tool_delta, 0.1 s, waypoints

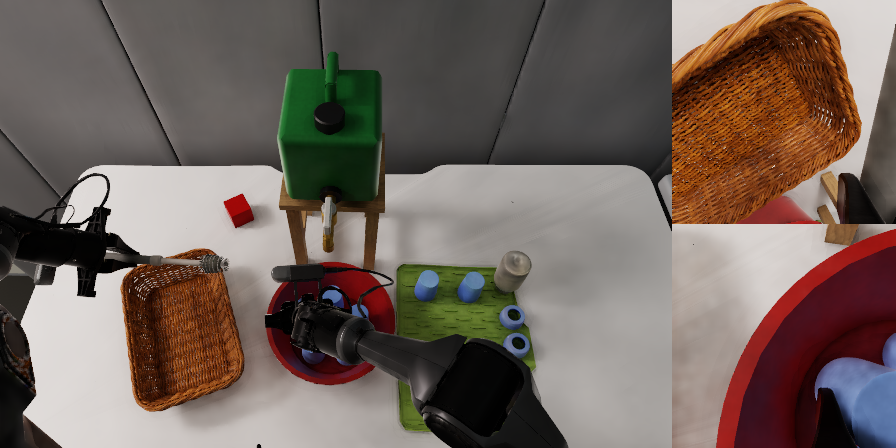R -72 828 338, -13 88 47, 99 9 11, 37. L -375 732 400, 42 87 27, 8 -34 94, 14. Camera 896, -2 84 54, 100 2 0

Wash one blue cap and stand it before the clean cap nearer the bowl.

R510503451518508513463 L500500501500500500486
